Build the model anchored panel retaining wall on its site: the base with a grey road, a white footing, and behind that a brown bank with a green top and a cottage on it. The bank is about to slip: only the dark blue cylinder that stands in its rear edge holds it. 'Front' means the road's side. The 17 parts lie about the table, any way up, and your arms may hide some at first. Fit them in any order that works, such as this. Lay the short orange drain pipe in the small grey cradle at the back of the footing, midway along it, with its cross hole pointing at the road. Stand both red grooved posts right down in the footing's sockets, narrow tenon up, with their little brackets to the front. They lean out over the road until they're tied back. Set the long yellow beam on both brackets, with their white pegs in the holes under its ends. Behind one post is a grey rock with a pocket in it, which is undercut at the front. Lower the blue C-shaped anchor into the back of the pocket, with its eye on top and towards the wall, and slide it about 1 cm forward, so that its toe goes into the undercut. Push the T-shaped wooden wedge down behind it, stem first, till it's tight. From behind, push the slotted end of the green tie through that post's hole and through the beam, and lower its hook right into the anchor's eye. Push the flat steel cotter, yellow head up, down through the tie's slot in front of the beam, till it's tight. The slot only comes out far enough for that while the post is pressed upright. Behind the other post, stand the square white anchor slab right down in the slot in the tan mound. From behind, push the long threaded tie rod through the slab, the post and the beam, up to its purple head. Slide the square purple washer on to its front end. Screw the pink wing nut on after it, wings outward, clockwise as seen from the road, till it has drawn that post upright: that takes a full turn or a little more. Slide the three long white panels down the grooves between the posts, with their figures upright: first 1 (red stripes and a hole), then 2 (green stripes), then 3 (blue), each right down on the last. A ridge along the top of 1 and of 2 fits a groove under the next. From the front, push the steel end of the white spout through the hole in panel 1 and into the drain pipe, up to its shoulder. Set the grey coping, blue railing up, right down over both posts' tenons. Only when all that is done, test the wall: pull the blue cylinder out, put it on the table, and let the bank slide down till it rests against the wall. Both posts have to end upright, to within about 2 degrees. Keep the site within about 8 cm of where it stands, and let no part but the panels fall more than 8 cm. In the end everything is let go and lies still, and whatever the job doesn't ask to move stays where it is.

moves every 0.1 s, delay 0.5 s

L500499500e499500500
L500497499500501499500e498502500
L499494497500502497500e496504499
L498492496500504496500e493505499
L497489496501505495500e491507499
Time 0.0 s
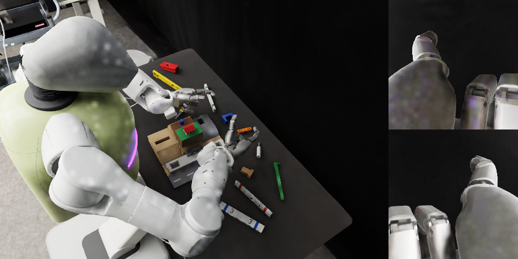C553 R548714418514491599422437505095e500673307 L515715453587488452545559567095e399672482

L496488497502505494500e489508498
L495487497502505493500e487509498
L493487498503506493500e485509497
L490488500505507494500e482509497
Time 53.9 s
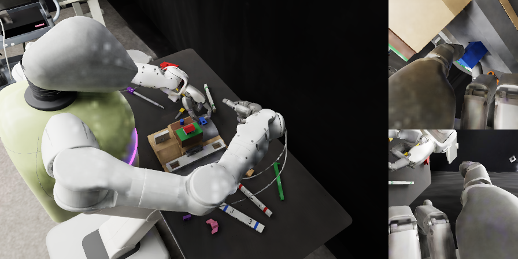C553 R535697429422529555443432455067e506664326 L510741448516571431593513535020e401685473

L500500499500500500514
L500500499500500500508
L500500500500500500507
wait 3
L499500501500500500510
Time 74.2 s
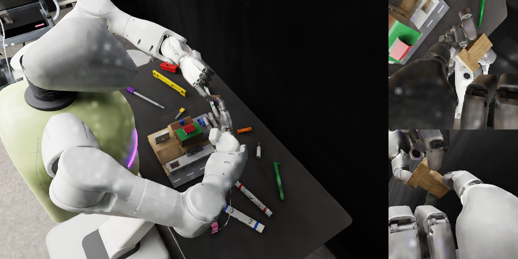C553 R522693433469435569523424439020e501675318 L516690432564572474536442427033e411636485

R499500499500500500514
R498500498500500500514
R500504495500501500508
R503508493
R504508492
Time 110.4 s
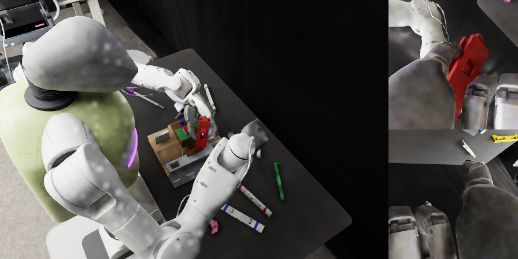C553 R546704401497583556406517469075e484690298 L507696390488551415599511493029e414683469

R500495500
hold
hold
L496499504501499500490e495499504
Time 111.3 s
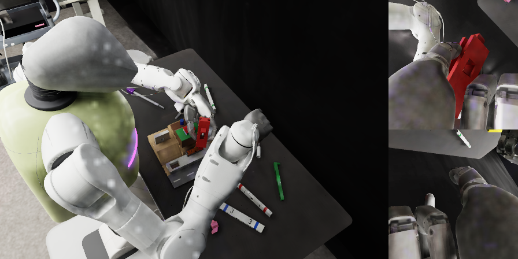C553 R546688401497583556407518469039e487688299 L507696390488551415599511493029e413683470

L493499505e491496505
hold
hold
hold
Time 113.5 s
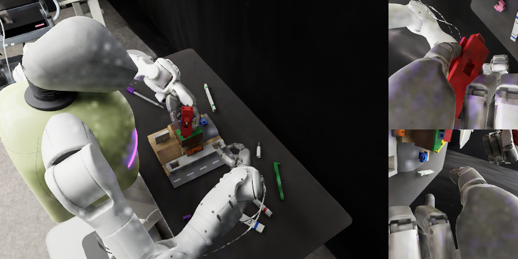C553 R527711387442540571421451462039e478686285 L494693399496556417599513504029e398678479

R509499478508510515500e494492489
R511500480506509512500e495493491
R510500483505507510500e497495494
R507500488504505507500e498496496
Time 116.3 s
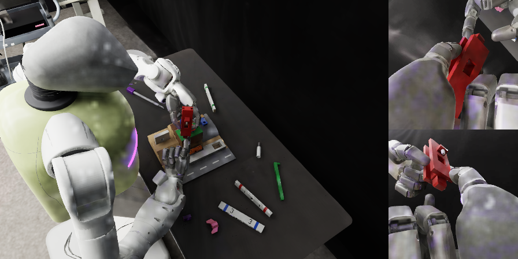C553 R492702394510412547505454411039e445703287 L494693399496556417599513504029e398678479

R500494503500500500493
R501495503
R501497502500500500469
R500499501500500500471
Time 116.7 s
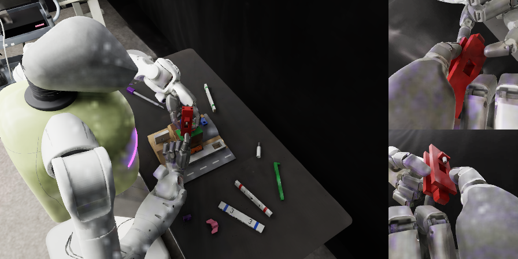C553 R493697397509412546505454411039e446703288 L494693399496556417599513504029e398678479

R500500500500500500480
R500500500500500500480
R500499500500500500480
hold
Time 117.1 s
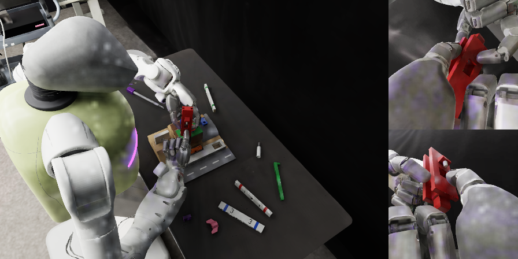C553 R493695398509412546505455411026e446704288 L494693399496556417599513504029e398678479

hold
hold
hold
L499500500500500500514
L499500500500500500508
L500501500501500500508
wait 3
L499501501500500500514
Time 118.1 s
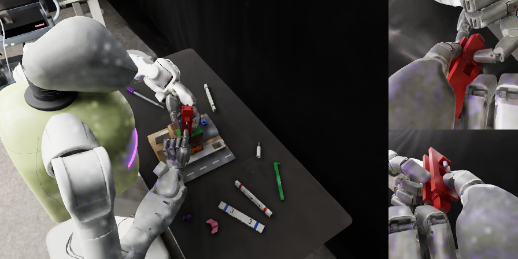C553 R493694398509412546505455411022e446704288 L494692399497556417599513504031e398678479

L498502502500500500514
L499497509500500500507
L500491515
L501488517
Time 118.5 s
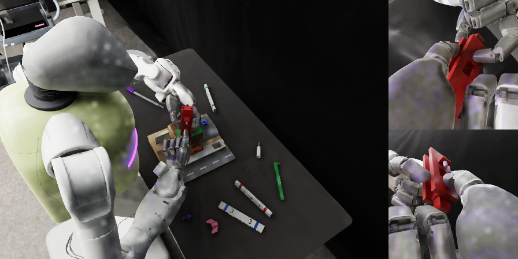C553 R493694398509412546505455411022e446704288 L494693400497556417599513505033e398678479

L500488516
L500493509
L500498503
hold
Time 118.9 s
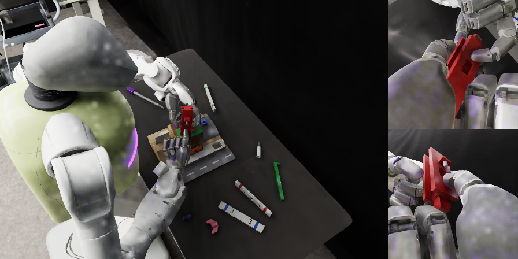C553 R493694398509412546505455411022e446704288 L493692402497557418599513505045e397677480

hold
L500482514
L501465528
L502476519
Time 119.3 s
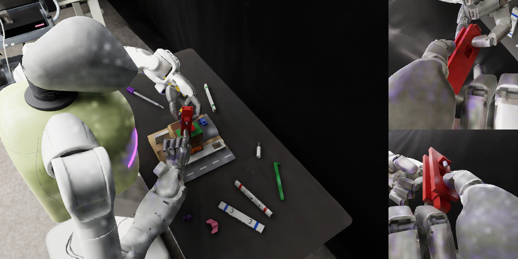C553 R493694398509412546505455411022e446704288 L494688407497557418599513505045e396674482

L500494505
L499500500
hold
hold
hold
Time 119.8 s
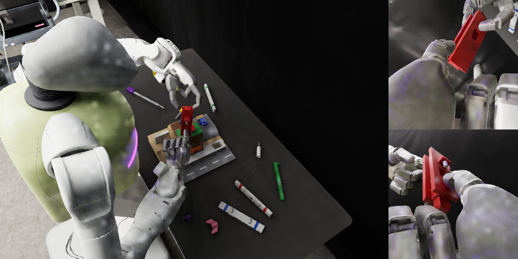C553 R493694398509412546505455411022e446704288 L494680414497557418599513505045e395671483

L496508500499501503500e498498501
L484527503497503512500e493493504
L469546511496504521500e487486507
L459554518494503526500e482482509
L457550523492501526500e481482508
L462539523492498522500e483485506
L475522516494497514500e488490503
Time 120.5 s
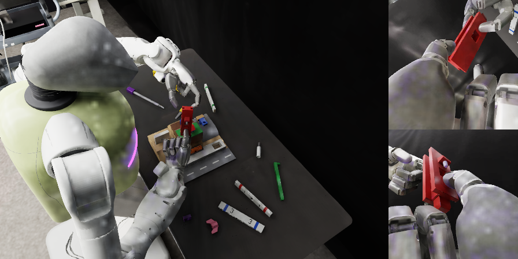C553 R493694398509412546505455411022e446704288 L492683414493555417598518503045e394669484

L491508507498499505500e495496501
L499501502
hold
hold
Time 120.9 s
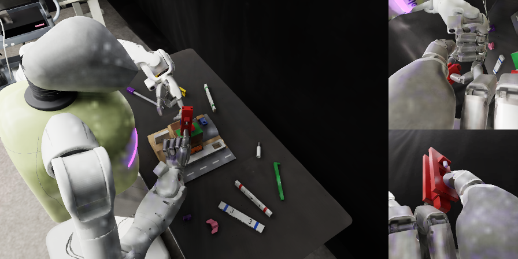C553 R493694398509412546505455411022e446704288 L475704421472539412586552496045e387663487

hold
R498499502499499498490e502500500
R494495507499497495490e508499501
R488489514498495490490e516499503
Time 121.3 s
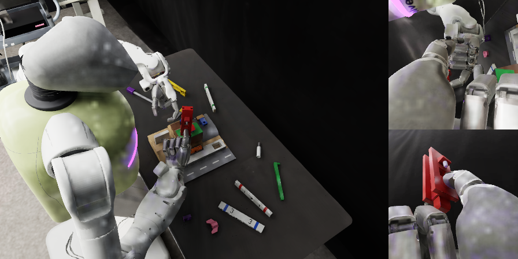C553 R493694398509412546505455411022e446704288 L471708424470534411581558495045e385661488

R482485518497493485490e523497503
R476483521497491481490e530494504
R471483521496491477490e535491505
R468486519496490473490e538487504
R466490516496490470490e541483504
R466495511495490468490e541478503
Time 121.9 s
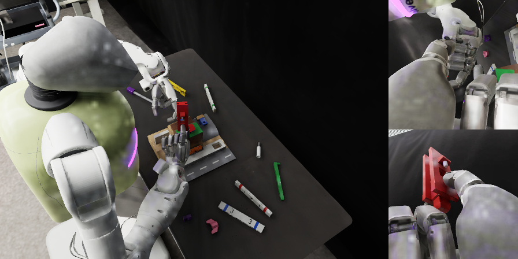C553 R489691402497412548505452412022e451703289 L471708424470534411581558495045e385661488

R469501505495491465490e540473502
R475507500496492464490e539468501
R482513495497492463490e535465499
R489517490498493463490e530463497
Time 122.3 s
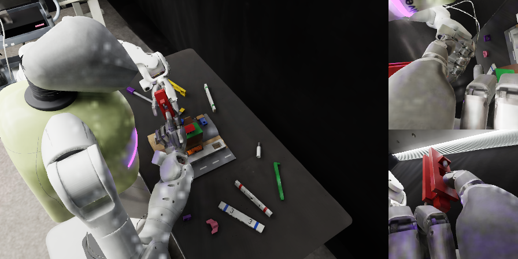C553 R476685411459423549499446416022e466698290 L471708424470534411581558495045e385661488

R496518486499494464490e525461494
R504518483499495466490e519461492
R510518481499495467490e514462491
R514517480500496469490e509464490
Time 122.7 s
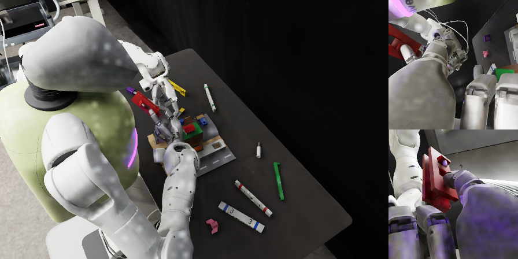C553 R464686412420460545481446418022e483686291 L471708424470534411581558495045e385661488

R517514481501496473490e505468489
R518511481500497476490e501472489
R517508483500497478490e499476489
R516505485501497482490e498481490
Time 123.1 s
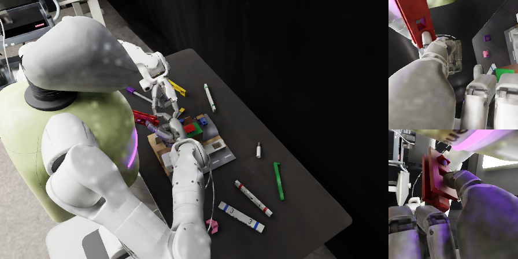C553 R463694406407508537463459416022e492670288 L471708424470534411581558495045e385661488

R513503488501498486490e497485492
R510502492501499490490e497489494
R506501496501500495490e498494497
R502500498e499498499
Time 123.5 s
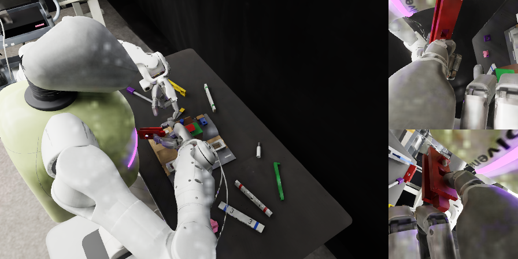C553 R469700398416544531455476414022e495658284 L471708424470534411581558495045e385661488

hold
hold
hold
hold
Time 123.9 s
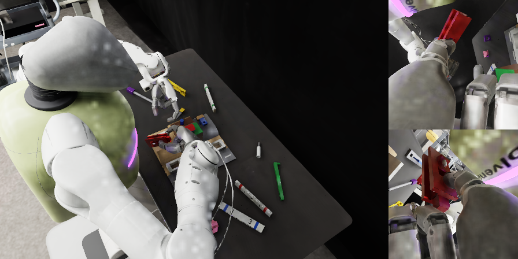C553 R474702393424558530454485413022e494652281 L471708424470534411581558495045e385661488

R500501502500499498490e502500502
R500505504501496494490e505499506
R499510507503493489490e509498512
R498514509505489485490e512496517
R498517510505486481490e514494521
R498519509506483477490e515491525
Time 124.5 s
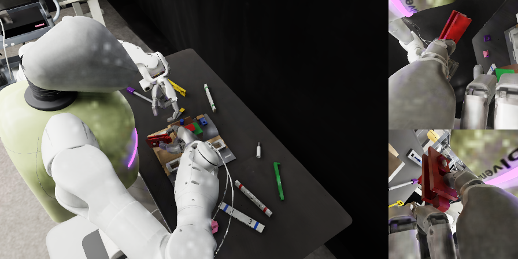C553 R474702393425559530454486412022e494651281 L471708424470534411581558495045e385661488

R499521507506479475490e515487527
R502522505506477474490e515485530
R505522502505475474490e513482530
R508521498504474474490e510480529
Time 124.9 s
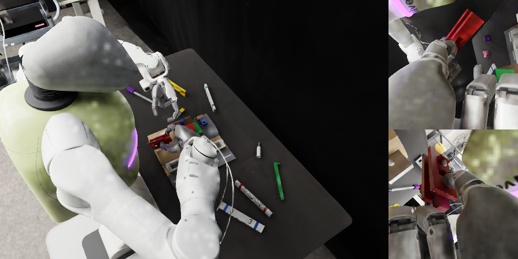C553 R474707396434571524464498407022e498650287 L471708424470534411581558495045e385661488

R511520495503475476490e507479527
R514517492501477479490e505480524
R514513492500480483490e503482520
R512509494499485487490e502487515
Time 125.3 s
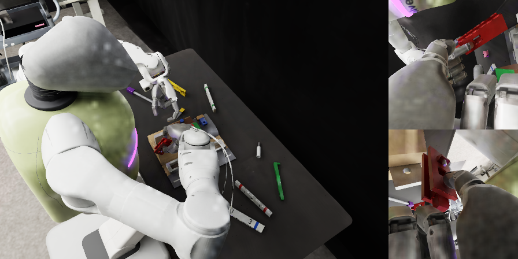C553 R474716398459590514498514401022e504644298 L471708424470534411581558495045e385661488

R508505496499491492490e501492509
R503502499500497498490e500497503
hold
hold
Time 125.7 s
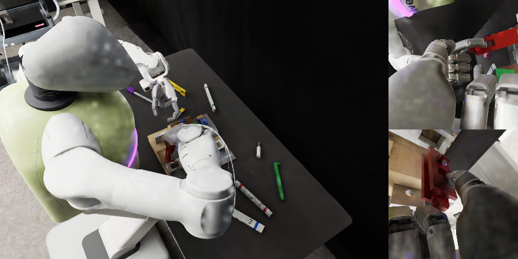C553 R479724395488599507538511408022e507636308 L471708424470534411581558495045e385661488

hold
hold
R499501499
R498502498499500501490
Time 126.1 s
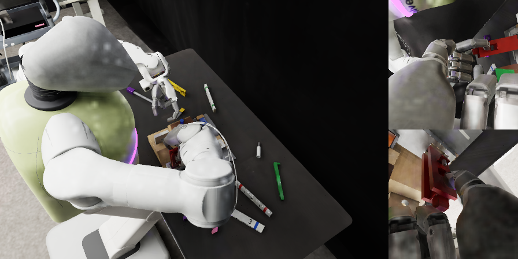C553 R482726394497600506548507413022e507633312 L471708424470534411581558495045e385661488

R498502499
R499502500e500494507
R500503500e500492509
R501503501
R500503500
R500503500
R500504501
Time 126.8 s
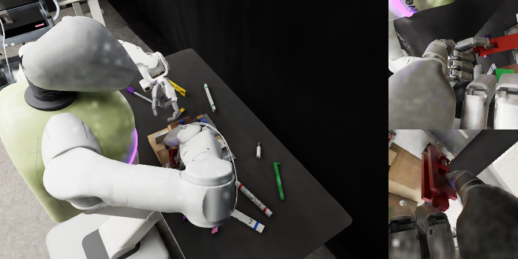C553 R481727393496600505548506413022e507633312 L471708424470534411581558495045e385661488

R500504501e500495509
R500504500e500494509
R500504500
R500503500
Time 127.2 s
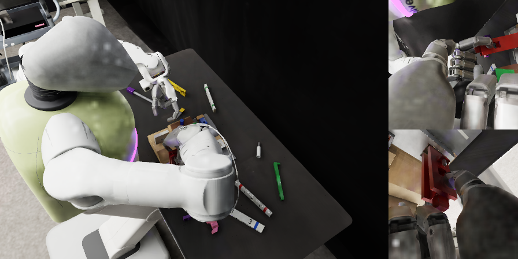C553 R481728393496600505548506413022e507631315 L471708424470534411581558495045e385661488

R500503500
R500503500
R500504501e500497507
R500503501e500496508
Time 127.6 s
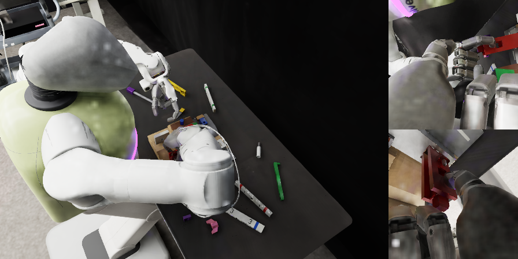C553 R481730393496600505548506413022e507630317 L471708424470534411581558495045e385661488

R500502500
R500502500
R500503500
R500503500
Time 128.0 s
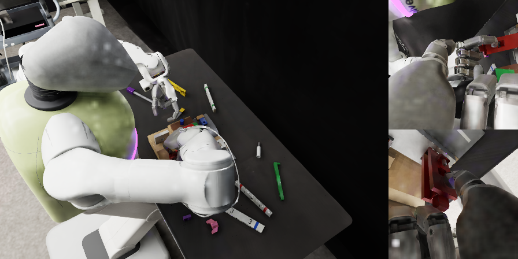C553 R481731393496600505548506413022e507631318 L471708424470534411581558495045e385661488

hold
Re500497504
Re500497504
hold
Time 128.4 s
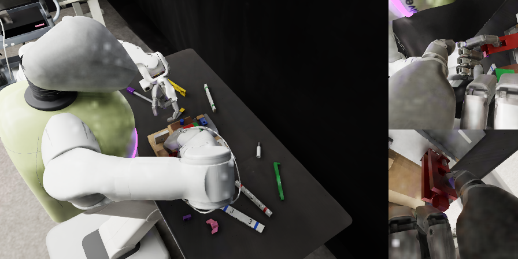C553 R481732393496600505548506413022e507630319 L471708424470534411581558495045e385661488

hold
hold
hold
R500500500500500500514
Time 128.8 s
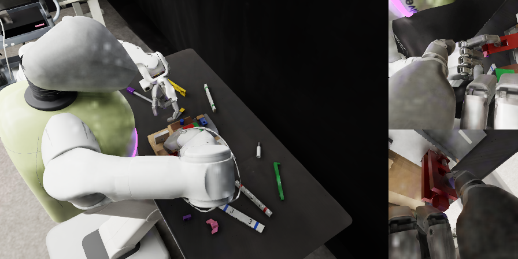C553 R481733393496600505548507413022e507630320 L471708424470534411581558495045e385661488

R500500500500500500508
R500500500500500500507
hold
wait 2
R501500501500500500510
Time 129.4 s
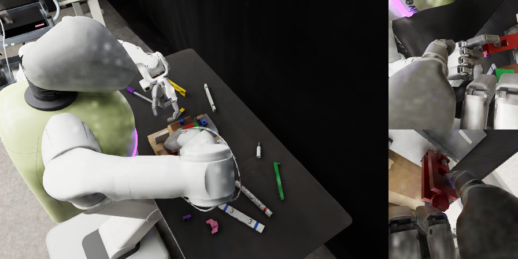C553 R481733393496600505548507413024e507630320 L471708424470534411581558495045e385661488

R502499501500500500510
R502491500500500500506
R501482500
R501479499
R501480499
R501489500e497488500
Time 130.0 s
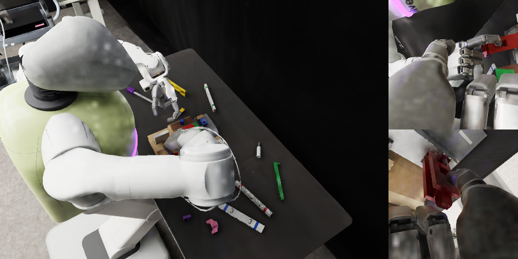C553 R481733394496600505548506413032e507629320 L471708424470534411581558495045e385661488

R501497500e498492504
hold
hold
hold
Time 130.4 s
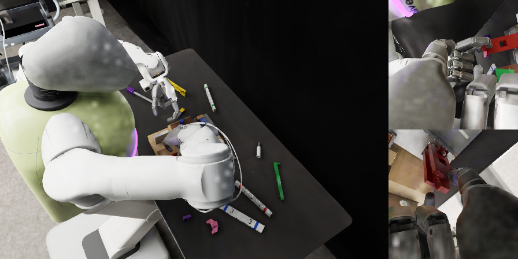C553 R481726393495600505549507413034e506626318 L471708424470534411581558495045e385661488

L491489509504493502500
L481478519508487504500
L479474525509485505500
L479474525509484505500
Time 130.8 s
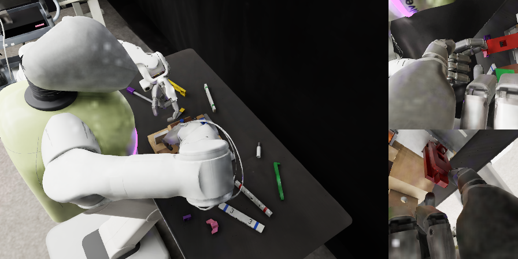C553 R482724393496600505548506413034e506623318 L471708424470534411581558495045e383660488

L478475524509484504500
L478474524509485504500
L479474524509485505500
L479474524510484505500
L487485514506491503500
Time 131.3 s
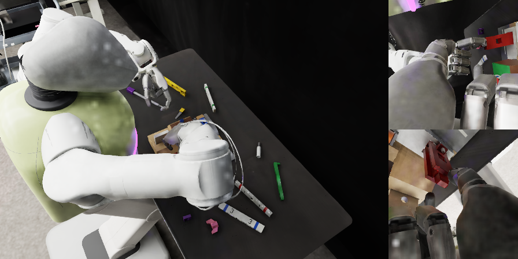C553 R482724393496600505548507413034e506623318 L463699432484542411576563516045e369652488

L497497504
hold
hold
hold
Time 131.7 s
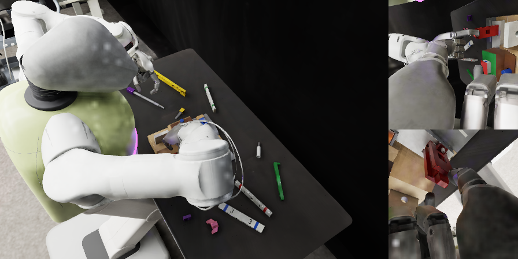C553 R482724393496600505548507413034e506623318 L454688442501554416566564541045e352643483

hold
L501504505501497500500e498499499
L504514519503489500500e495498497
L506526537505481501500e492496495
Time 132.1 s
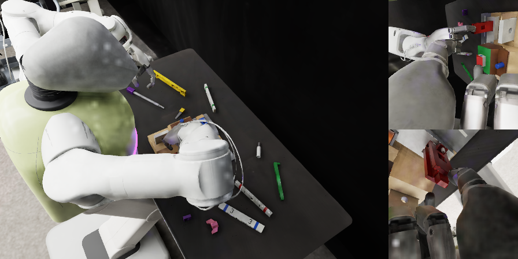C553 R482724393496600505548507413034e506623318 L452686444504556417563563546045e347641481

L503536552509475502500e491494494
L496541563512472503500e490492493
L487541569514471503500e489491492
L479538567515473503500e490490492
L474530559515478503500e492491493
L475521546512484502500e494492494
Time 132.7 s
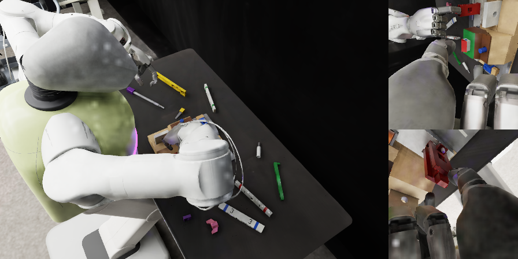C553 R482724393496600505548507413034e506623318 L454694456520562424551560562045e344639479

L484512528507490501500e496495496
L494504510503496500500e499498499
hold
hold
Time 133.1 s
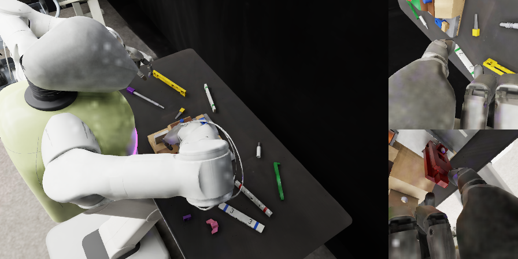C553 R482724393496600505548507413034e506623318 L448710485543576452518545588045e341636476

hold
hold
L488511506500497502500e499497499
L456537520501488507500e497491496
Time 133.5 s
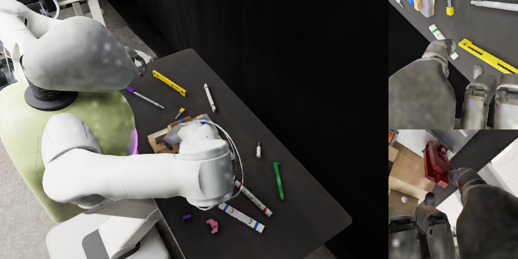C553 R482724393496600505548507413034e506623318 L442715495547581465506537593045e339634475

L414560533505479513500e496483493
L385561535509477517500e497478492
L384544528510482518500e499478493
L418523516507489513500e501485496
L466508506503496505500e501494499
L494501501
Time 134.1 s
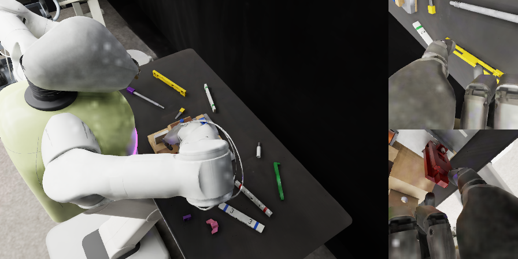C553 R482724393496600505548507413034e506623318 L429725501545585473491535593045e338631474

hold
hold
hold
hold
